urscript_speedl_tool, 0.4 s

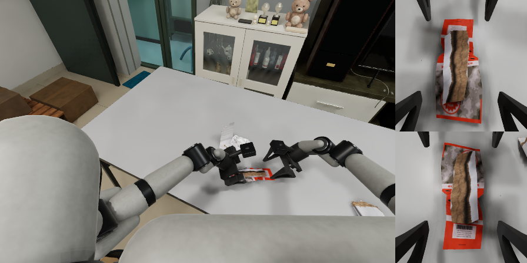R 265 621 390, -66 75 -8, -11 1 99, 74. L 154 617 375, 67 74 6, 10 -1 -99, 82. Base. Camera 667, 0 73 68, 100 0 0

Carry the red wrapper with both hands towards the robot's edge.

speedl(in_tool([0.000, 0.008, -0.007, -0.01, -0.01, -0.01]), a=5) # right
rq_move(46) # right
speedl(in_tool([0.001, -0.003, -0.002, 0.00, 0.00, 0.00]), a=5) # left
rq_move(23) # left
set_base([0.000, 0.000, 0.000])
